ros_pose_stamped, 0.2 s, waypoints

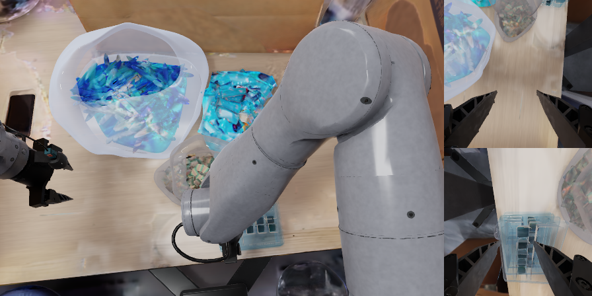R 216 -73 76, 0 -18 -98, 100 -3 1, 54. L 349 293 163, 2 -23 -97, -100 -9 1, 70. Camera 94 -31 848, 41 -4 -91, -10 -99 0
right_pose: {position: {x: 0.2161, y: -0.0732, z: 0.0761}, orientation: {x: 0.714, y: 0.694, z: -0.063, w: 0.065}}
right_gripper: {position: 0.0538}
left_pose: {position: {x: 0.3490, y: 0.2932, z: 0.1627}, orientation: {x: 0.734, y: -0.669, z: 0.085, w: 0.081}}
left_gripper: {position: 0.0698}

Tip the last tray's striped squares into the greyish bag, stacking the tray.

right_gripper: {position: 0.0704}
left_pose: {position: {x: 0.3490, y: 0.2930, z: 0.1627}, orientation: {x: 0.733, y: -0.670, z: 0.086, w: 0.081}}
left_gripper: {position: 0.0704}
